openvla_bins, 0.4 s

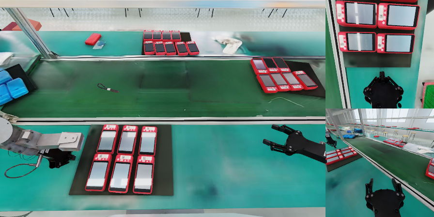R 378 91 491, -66 -32 68, 70 -59 40, 70. L -329 181 516, 21 54 82, 3 83 -55, 0. Camera 560, 1 -56 -83

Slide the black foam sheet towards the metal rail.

128 128 128 128 128 128 254 126 124 133 128 126 133 0
